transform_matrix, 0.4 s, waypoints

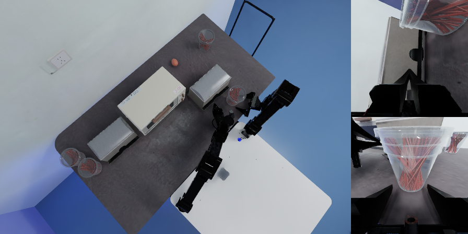R 168 -421 18, 87 35 -34, 38 -93 0, 87. L 264 -266 89, 78 -56 -29, -36 -3 -93, 0. Camera 154 203 1314, 18 -19 -96, -72 -69 0
right matrix: 0.313 0.378 0.871 0.168 0.133 -0.926 0.354 -0.421 0.940 0.005 -0.340 0.018; gripper: 0.087
left matrix: -0.509 -0.362 0.781 0.264 -0.831 -0.029 -0.555 -0.266 0.224 -0.932 -0.286 0.089; gripper: 0.000

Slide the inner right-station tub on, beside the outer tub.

right matrix: 0.317 0.367 0.874 0.199 0.125 -0.930 0.345 -0.412 0.940 0.000 -0.341 0.015; gripper: 0.088
left matrix: -0.508 -0.362 0.782 0.264 -0.831 -0.032 -0.555 -0.266 0.225 -0.932 -0.285 0.089
